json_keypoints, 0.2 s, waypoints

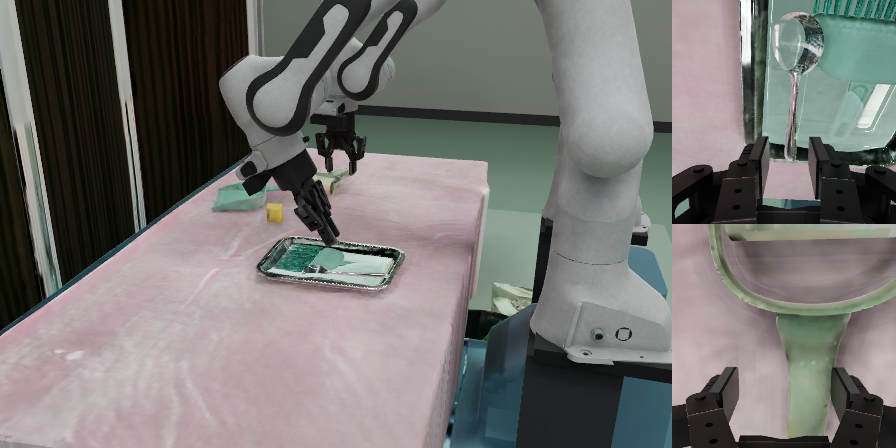R 586 -382 34, -1 1 -100, 99 -16 -1, 56. L 433 182 101, -46 -9 -88, 15 -99 2, 26. Camera 76 1252 582, 28 -88 -38, -95 -30 -1
{"right": {"points": [587.4, -383.3, 154.4, 548.9, -376.0, 34.8, 623.8, -388.2, 34.0]}, "left": {"points": [488.8, 192.7, 207.0, 436.5, 159.7, 101.7, 429.8, 204.7, 100.7]}}

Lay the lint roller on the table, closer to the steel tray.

{"right": {"points": [597.8, -385.5, 146.3, 564.7, -379.5, 26.5, 629.8, -391.0, 26.2]}, "left": {"points": [448.8, 200.8, 263.2, 422.0, 173.2, 147.2, 415.9, 218.3, 146.8]}}
